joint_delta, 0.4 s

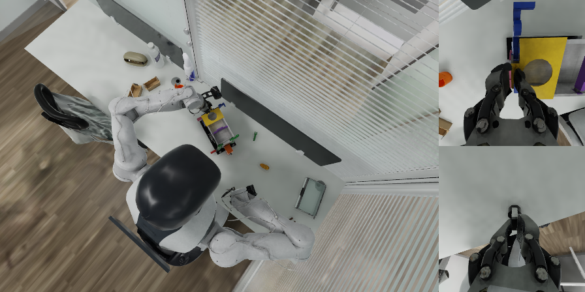R joints 9 -39 -54 -132 101 40 -37, 162 -200 38, -5 3 -100, -53 -85 0, 8. L joints 29 -34 -30 -101 18 16 -68, 475 251 184, 34 -16 -93, -39 -92 2, 4. Camera 139 -96 1312, 17 13 -98, 63 -77 1

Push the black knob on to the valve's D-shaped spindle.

R590555504434532562514492 L490539477456470518480522
